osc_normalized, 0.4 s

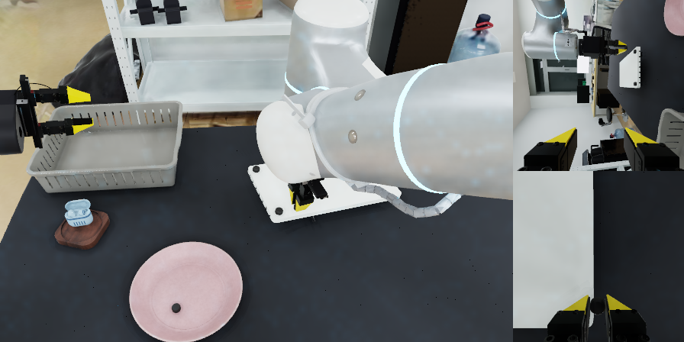R 617 -34 99, -2 5 -100, -94 -35 0, 15. L 702 346 258, 33 -93 -17, -6 17 -98, 46. Camera 81 34 704, 72 1 -70, 0 -100 -1

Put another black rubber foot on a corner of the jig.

[0.161, -0.333, -0.031, 0.035, 0.015, 0.000, 0.80, 0.000, 0.000, 0.000, 0.000, 0.000, 0.000, -0.08]
